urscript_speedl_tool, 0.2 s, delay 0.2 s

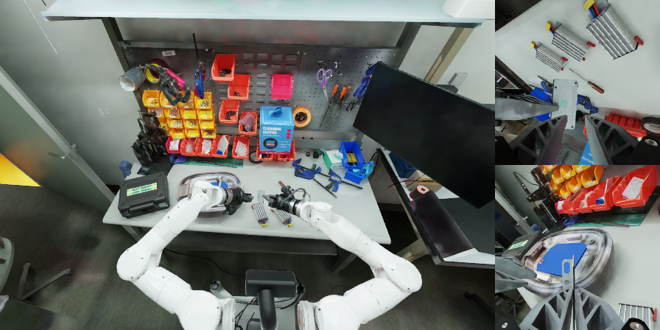R 81 894 582, -74 36 57, 66 50 56, 2. L 15 872 578, 66 63 41, -74 42 53, 16. Camera 1112, 0 75 66, 100 0 0

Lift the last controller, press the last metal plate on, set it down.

speedl(in_tool([0.004, 0.001, 0.000, -0.02, 0.01, -0.02]), a=5) # right
rq_move(255) # right
speedl(in_tool([0.001, 0.005, 0.001, 0.01, 0.01, -0.02]), a=5) # left
rq_move(207) # left
